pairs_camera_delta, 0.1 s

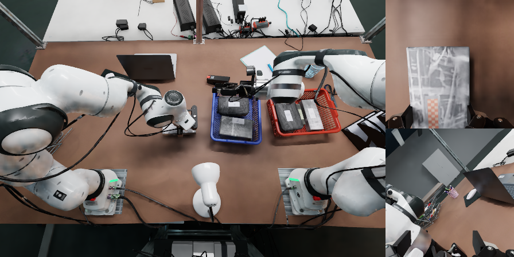R 95 -186 749, -96 -11 24, 26 -43 86, 89. L -68 -6 946, 1 31 95, 3 95 -31, 72. Camera 933, -2 -32 -95

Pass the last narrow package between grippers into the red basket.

R: position x=+0 y=+0 z=+0 grip=+1 | L: position x=-9 y=-5 z=-24 rotation rx=-0.9 ry=+0.2 rz=+0.5 grip=-40
